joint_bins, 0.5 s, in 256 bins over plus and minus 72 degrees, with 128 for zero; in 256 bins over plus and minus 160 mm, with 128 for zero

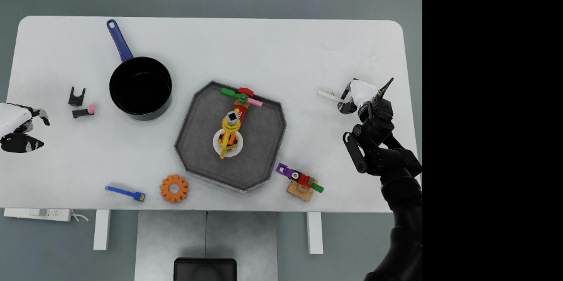R joints 60 -33 10 45 -65 7 -26, 552 -367 -3, 18 46 -87, 93 -36 0, 11, tips -54 121 195, -56 171 188, -64 128 153, -84 130 144, -104 131 134. L joints -34 73 -48 -76 91 -30 -26, 401 388 150, -11 -63 -77, 98 -17 0, 40, tips 39 122 193, 43 186 194, 56 131 159, 76 135 150, 96 137 141. Camera 181 -6 993, 24 0 -97, 2 -100 0

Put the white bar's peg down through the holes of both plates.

128 120 134 138 138 133 127 0 128 128 128 128 128 128 128 128 128 128 128 128 128 128 128 128 128 128 128 128 128 128 121 128 128 128 128 128 128 128 128 128 128 128 128 128 128 128
